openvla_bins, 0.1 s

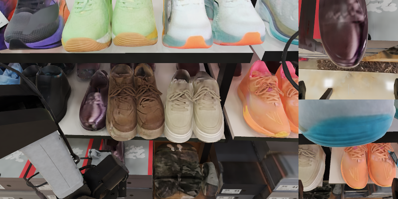R 350 -57 410, 3 -16 99, 100 2 -3, 98. L -137 263 662, 2 23 97, 100 -4 -1, 97. Camera 546, -2 -73 -68

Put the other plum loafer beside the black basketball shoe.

128 128 128 128 128 128 255 128 128 128 128 128 128 255
